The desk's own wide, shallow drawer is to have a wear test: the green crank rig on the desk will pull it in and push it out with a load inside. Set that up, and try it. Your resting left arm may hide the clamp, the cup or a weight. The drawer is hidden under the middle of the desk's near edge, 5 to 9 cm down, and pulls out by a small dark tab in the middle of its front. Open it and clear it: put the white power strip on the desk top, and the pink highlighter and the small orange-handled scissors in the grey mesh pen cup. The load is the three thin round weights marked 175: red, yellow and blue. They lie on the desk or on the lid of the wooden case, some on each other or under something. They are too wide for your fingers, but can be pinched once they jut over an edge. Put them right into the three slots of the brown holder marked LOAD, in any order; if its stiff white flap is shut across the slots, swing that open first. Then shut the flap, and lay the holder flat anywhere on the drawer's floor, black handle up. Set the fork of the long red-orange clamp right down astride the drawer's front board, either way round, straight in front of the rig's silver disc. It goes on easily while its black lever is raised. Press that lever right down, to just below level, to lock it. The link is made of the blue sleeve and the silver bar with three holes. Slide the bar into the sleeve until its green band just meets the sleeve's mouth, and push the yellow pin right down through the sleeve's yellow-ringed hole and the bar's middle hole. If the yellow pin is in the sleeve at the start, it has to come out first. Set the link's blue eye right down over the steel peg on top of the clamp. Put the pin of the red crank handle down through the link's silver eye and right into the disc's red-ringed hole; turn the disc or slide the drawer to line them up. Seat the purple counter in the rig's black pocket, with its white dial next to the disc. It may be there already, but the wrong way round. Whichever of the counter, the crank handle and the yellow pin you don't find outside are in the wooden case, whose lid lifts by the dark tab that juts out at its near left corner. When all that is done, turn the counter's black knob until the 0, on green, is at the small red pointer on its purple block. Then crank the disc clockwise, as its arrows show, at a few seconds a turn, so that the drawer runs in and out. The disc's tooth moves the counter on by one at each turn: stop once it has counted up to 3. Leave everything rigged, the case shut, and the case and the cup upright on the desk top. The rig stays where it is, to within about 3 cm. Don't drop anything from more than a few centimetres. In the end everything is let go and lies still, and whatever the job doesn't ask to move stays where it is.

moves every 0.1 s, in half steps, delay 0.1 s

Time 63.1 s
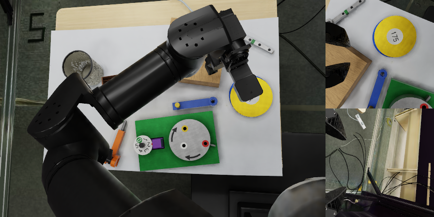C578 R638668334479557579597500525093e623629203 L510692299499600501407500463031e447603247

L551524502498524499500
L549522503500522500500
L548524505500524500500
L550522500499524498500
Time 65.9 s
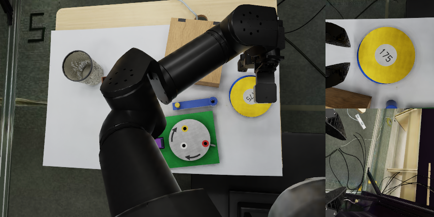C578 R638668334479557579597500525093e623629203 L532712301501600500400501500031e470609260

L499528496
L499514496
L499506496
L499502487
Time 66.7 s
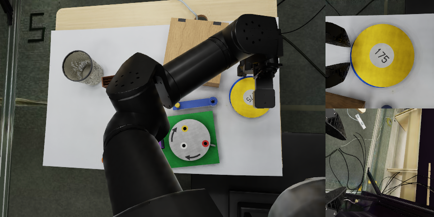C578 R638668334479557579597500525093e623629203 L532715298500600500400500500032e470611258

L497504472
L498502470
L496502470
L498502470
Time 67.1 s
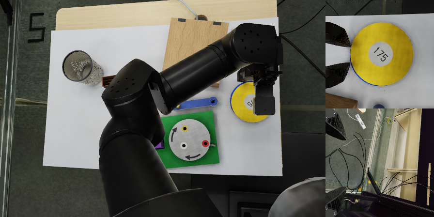C578 R638668334479557579597500525093e623629203 L532715293500600500400500500032e468612256

L497502472
L497502472
L496504470
L496504470
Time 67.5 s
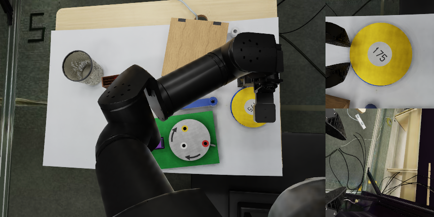C578 R638668334479557579597500525093e623629203 L532715289500600501400500500032e466612253

L496504470
L496502470
L496502470e490510476
L496502470e492510477
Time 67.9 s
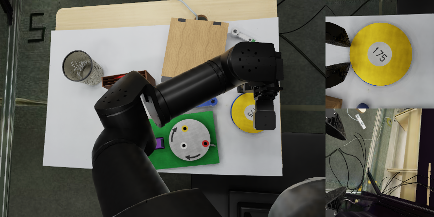C578 R638668334479557579597500525093e623629203 L532715284500600501400500500032e464613250

L498502470
L497502472
L497502472
L496502472
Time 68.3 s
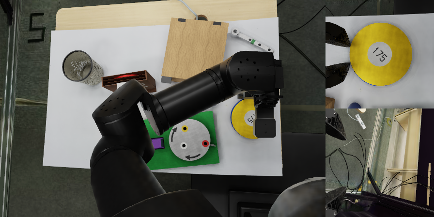C578 R638668334479557579597500525093e623629203 L532715281500600501400500500032e463614247

L495504474
L496504478
L496502484
L497502482
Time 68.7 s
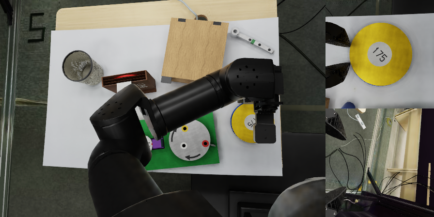C578 R638668334479557579597500525093e623629203 L532715278501600501400501500032e462615246

L497502482
L497504481
L495504480
L496502484
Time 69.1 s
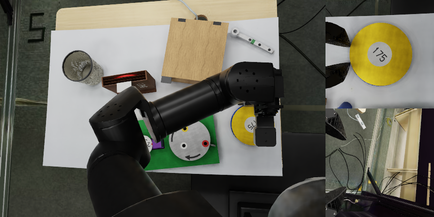C578 R638668334479557579597500525093e623629203 L532715276501600501400501500032e461615245

L495502488
L496502493
L496502493
L496502493
L496502493
L496502493
L497502495
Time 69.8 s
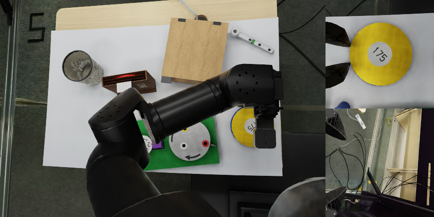C578 R638668334479557579597500525093e623629203 L532715275501600500400501500032e461615244

L497502495
L499502496
L499502498
L499502498
L499502498
L499502498
L499502498
L499502498
L499502498
hold
L499502489
L498502479
L497502472
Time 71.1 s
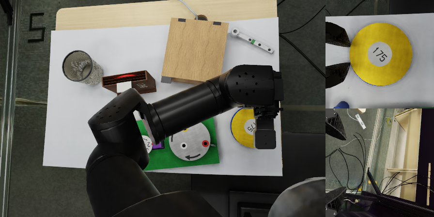C578 R638668334479557579597500525093e623629203 L532715274500600500400500500032e461615244

L499502473
L499502473
L500502471
L500502471
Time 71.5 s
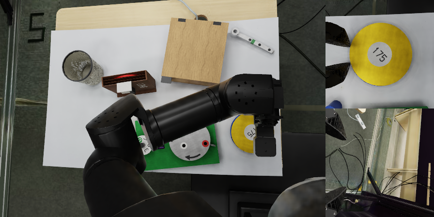C578 R638668334479557579597500525093e623629203 L532715269500600500400500500032e459616241

L500502471
L497502472
L497502472
L497502472
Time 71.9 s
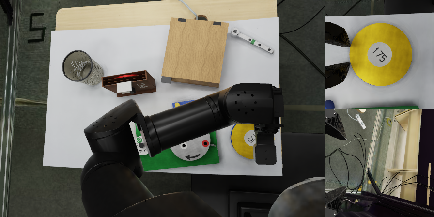C578 R638668334479557579597500525093e623629203 L532715265500600500400500500032e458616239

L500502471
L500502471
L500502471
L498502470
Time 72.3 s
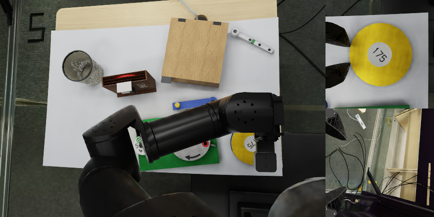C578 R638668334479557579597500525093e623629203 L532715261500600501400500500032e457616237

L498502470
L498502470
L498502470
L498502470
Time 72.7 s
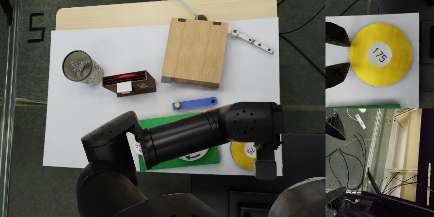C578 R638668334479557579597500525093e623629203 L532715256500600501400500500032e456616234

L500502471
L499496481
L498490491
L499492496
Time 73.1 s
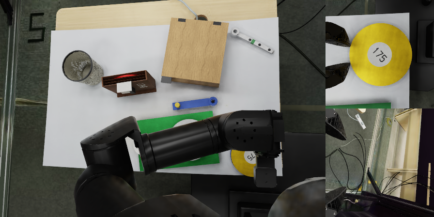C578 R638668334479557579597500525093e623629203 L531715252500600499400500500032e455616232

L504494495
L503496490
L501496488e499504483
L500498485e499504481
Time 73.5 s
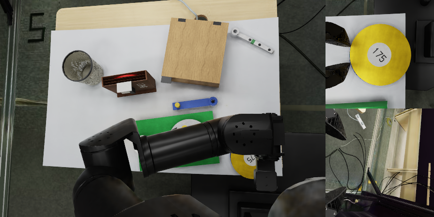C578 R638668334479557579597500525093e623629203 L532714250500600500400500501032e454617231

L502498486
L500500484
L501500482
L500500484
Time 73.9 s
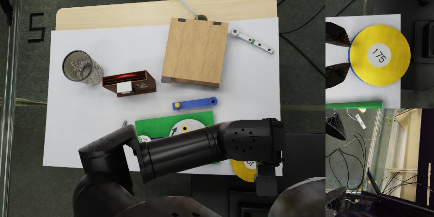C578 R638668334479557579597500525093e623629203 L532714247500600500400500500032e454617229

L500500484
L499500487
L499500487
L499500487
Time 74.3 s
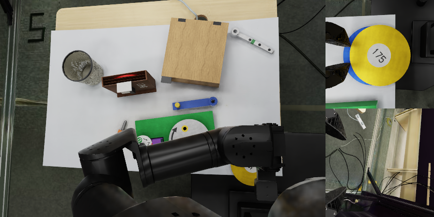C578 R638668334479557579597500525093e623629203 L532714245500600500400500500032e454617227

L499500487
L500500492
hold
hold
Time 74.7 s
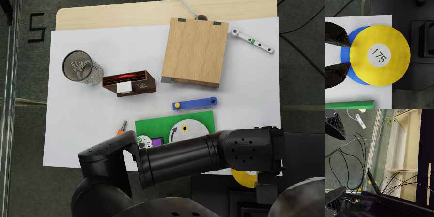C578 R638668334479557579597500525093e623629203 L531713243500600500400500500032e451615226

hold
L494462500502498499500
L487424501503498497500
L481436501509488484500
L473466501513478475500
L455484481511478476505
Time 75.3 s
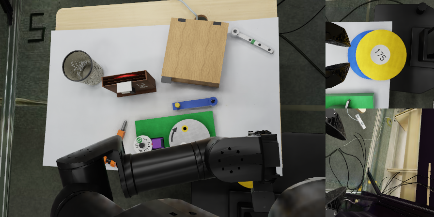C578 R638668334479557579597500525093e623629203 L528704242510599505401510492032e443609222

L455484481511478474505
L452486480511476474500
L450488478513476477500
L451488476511478476500
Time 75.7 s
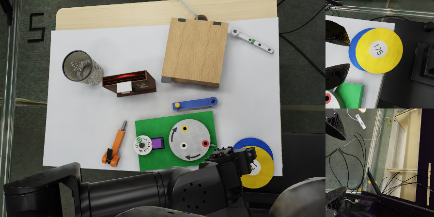C578 R638668334479557579597500525093e623629203 L520701238528595517408531478036e430594213

L454488472509480476500
L453490476511478476500
L454494472511478476500
L459498470511478476500
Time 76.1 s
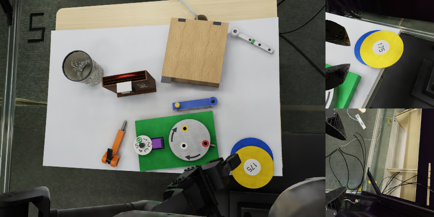C578 R638668334479557579597500525093e623629203 L512698233542585530421551467037e425584208

L466500472511478476500
L476504466511478476500
L484508462511478476500
L508518450508480477500
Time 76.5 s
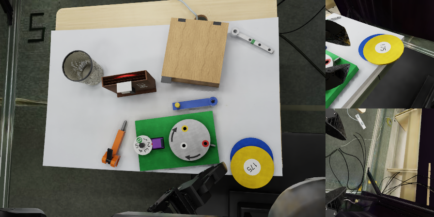C578 R638668334479557579597500525093e623629203 L506698226551573545438568460037e426584202

L523524448510482480500
L527522456507486483500e535544441
L524522465505490489505e533532451
L518518482507490491505
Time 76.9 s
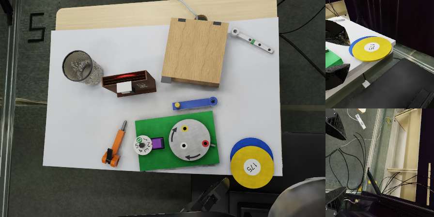C578 R638668334479557579597500525093e623629203 L511703216555565553451576458038e431591193

L518514486507492491500
L515512492504494493500
L514510496504494495500
L510506501505494497500
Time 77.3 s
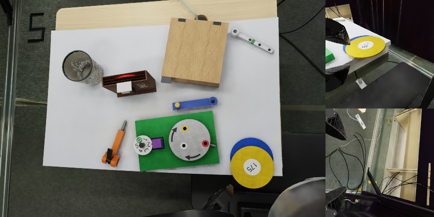C578 R638668334479557579597500525093e623629203 L514705212556561557457580457041e436595188

L510504501503496497500
L508504502
L507504504503496497500
L507504504505496497500
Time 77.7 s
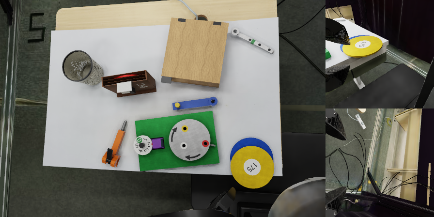C578 R638668334479557579597500525093e623629203 L515706210555559559459581457041e438597186

L508504502505496497500
L505502505
L504500509
L501500513
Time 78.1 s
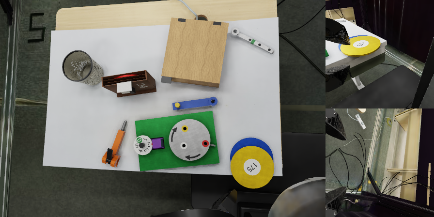C578 R638668334479557579597500525093e623629203 L516707209555558560461582457041e440599185

L501500513
L501500513
L501498513
L501498513
L501498511
L502498509
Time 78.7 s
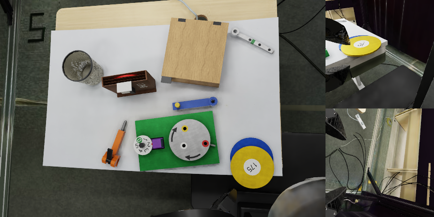C578 R638668334479557579597500525093e623629203 L516707209555558560461582458041e440599185

L502498509
L502498509
L502498509
L502498509
L502500509
L500500506
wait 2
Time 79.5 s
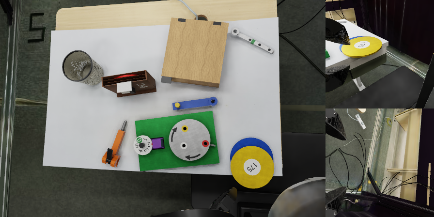C578 R638668334479557579597500525093e623629203 L516707210555557561461582458041e440599185

hold
L509518511
L518532518
L514528518
L512520516
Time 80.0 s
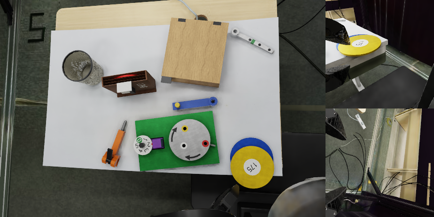C578 R638668334479557579597500525093e623629203 L519711213555557561461582458041e442602185

L512518516
L514514516
L509510511
L508506508
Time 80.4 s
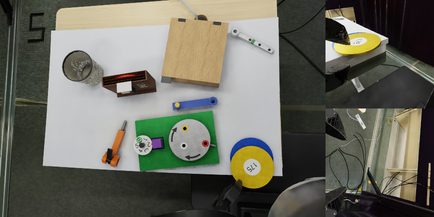C578 R638668334479557579597500525093e623629203 L521713215555557561461582458041e444604186

L508504508
L508502508
L508502508
L510502507
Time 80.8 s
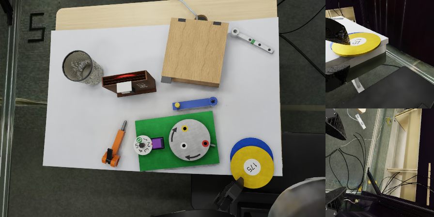C578 R638668334479557579597500525093e623629203 L522714217555557561461582458041e445605186

L510500507
L507500504498500499460
L504500501498500499460
L500500500500502500469
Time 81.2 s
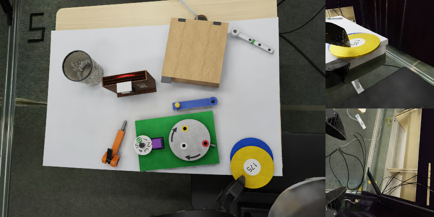C578 R638668334479557579597500525093e623629203 L524714218555557561462582458017e445606186

L496502499500502500484
L497502497500500500484
L497502497499500502484
L497504497
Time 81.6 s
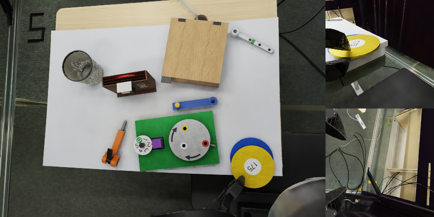C578 R638668334479557579597500525093e623629203 L524714219556556561462583459016e445606187

L497504497
L497504497
L497504497
L497504497
L497504495
L497504497
L497504497
L497504497
L497504497
L497504497
L497504497
L497504497
L498478499
L501452502
L508428508
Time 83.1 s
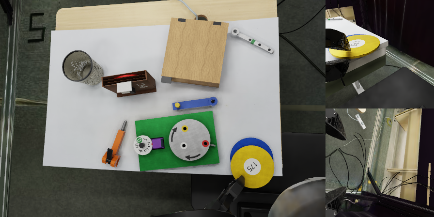C578 R638668334479557579597500525093e623629203 L523710219554559560460581457014e443603187

L516418511501500496487
L520404526499500496489
L520394539499502498492
L513418558490502499494
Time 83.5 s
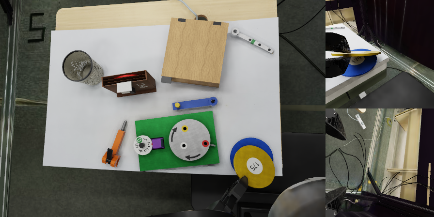C578 R638668334479557579597500525093e623629203 L525694223554561558459580456005e435595191

L504446568481504501500
L500456575483504501500
L498458581485504502500
L500462581482506503496
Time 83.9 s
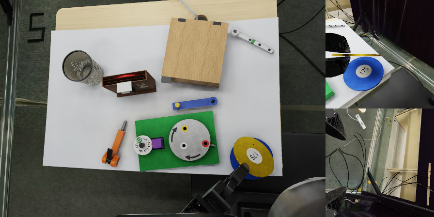C578 R638668334479557579597500525093e623629203 L523688234552574542453566441005e427585202

L498460589485506502496
L499460591485504502496
L497462591484504504496
L499460591487506503496
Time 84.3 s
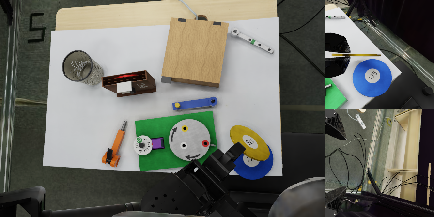C578 R638668334479557579597500525093e623629203 L521685246549582528449553432005e424580211

L497460591485506502496
L493462592484506504496
L495464592488506505496
L482462584484504506496e505510520
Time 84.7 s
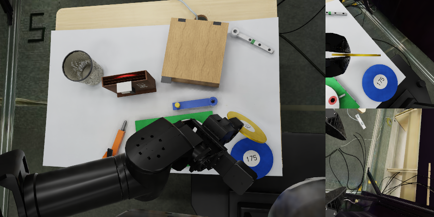C578 R638668334479557579597500525093e623629203 L518680259546588511444538427005e423577218

L479456575478504504496
L484466564489504503496
L466458548490500512496
L443444525481498522496
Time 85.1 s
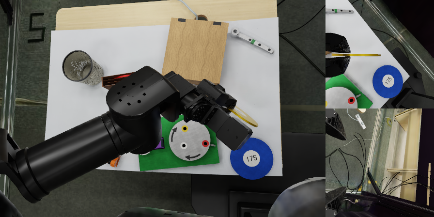C578 R638668334479557579597500525093e623629203 L512674266540592493440520422005e423576222

L422432519485498525496
L416430501487498525496
L409434499489494526496
L410438510492490523496
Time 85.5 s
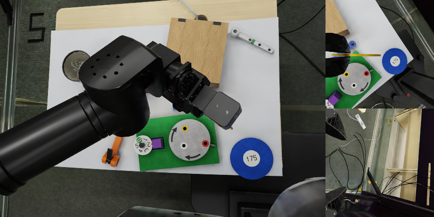C578 R638668334479557579597500525093e623629203 L494661266522595480442497419005e421565224

L419450523501484517496
L431460530509478513496
L439466526507478510496
L441468531508478508496
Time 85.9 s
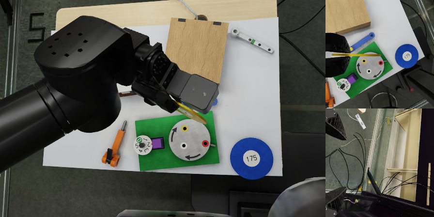C578 R638668334479557579597500525093e623629203 L479653269516597482455491411005e421547222

L440470537510478509496e511432491
L437470540509478511496
L461482527506488508496
L463482527507486506496
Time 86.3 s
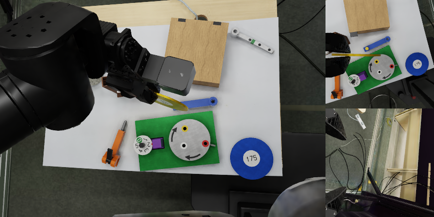C578 R638668334479557579597500525093e623629203 L467647274512598487470491405005e422536220

L453474533509480507496
L436468542510476509496
L463480527507488506496
L461482528507488506496
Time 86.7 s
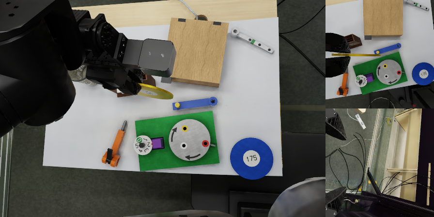C578 R638668334479557579597500525093e623629203 L459643279509599491483493402005e423532218

L451476532506480508496
L434470542509476511496
L465480530509488507496
L463480529507486506496
